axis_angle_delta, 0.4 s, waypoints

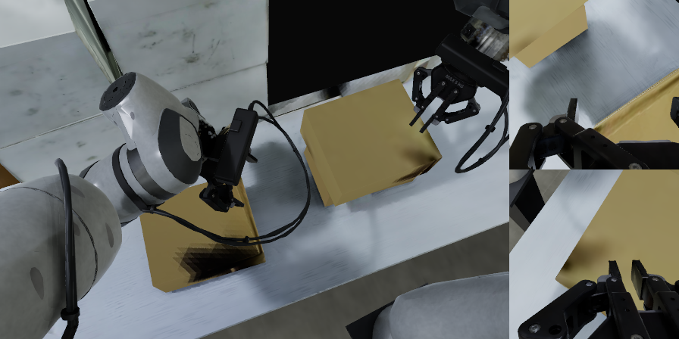R 328 -470 228, -15 49 -86, 90 42 9, 17. L 386 -133 159, -25 -44 -86, -73 67 -13, 88. Camera 68 5 951, 39 -19 -90, -43 -90 0

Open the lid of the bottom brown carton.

right position: -2.9 11.8 -0.1; rotation: -0.41 -0.21 0.89 21.4; gripper: 5.6
left position: -2.4 10.5 -0.2; rotation: 0.34 -0.41 -0.85 21.9
